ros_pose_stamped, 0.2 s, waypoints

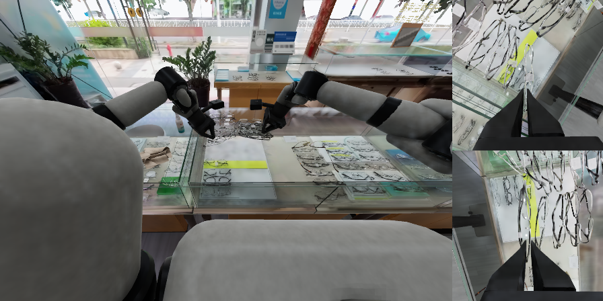R 541 -96 72, 7 34 -94, 99 -14 2, 8. L 505 119 71, 12 -44 -89, -81 -56 16, 5. Base. Camera 62 61 439, 70 0 -71, 0 -100 0
right_pose: {position: {x: 0.5411, y: -0.0961, z: 0.0723}, orientation: {x: -0.743, y: -0.647, z: -0.138, w: 0.106}}
right_gripper: {position: 0.0076}
left_pose: {position: {x: 0.5055, y: 0.1191, z: 0.0707}, orientation: {x: 0.870, y: -0.435, z: 0.158, w: 0.173}}
left_gripper: {position: 0.0051}
base: {forward: 0.0000, left: 0.0000, turn_left: 0.000}

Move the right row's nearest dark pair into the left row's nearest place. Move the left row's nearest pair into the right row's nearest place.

right_pose: {position: {x: 0.5434, y: -0.0966, z: 0.0955}, orientation: {x: -0.742, y: -0.648, z: -0.141, w: 0.102}}
right_gripper: {position: 0.0028}
left_pose: {position: {x: 0.5061, y: 0.1172, z: 0.0981}, orientation: {x: 0.867, y: -0.439, z: 0.161, w: 0.173}}
left_gripper: {position: 0.0000}
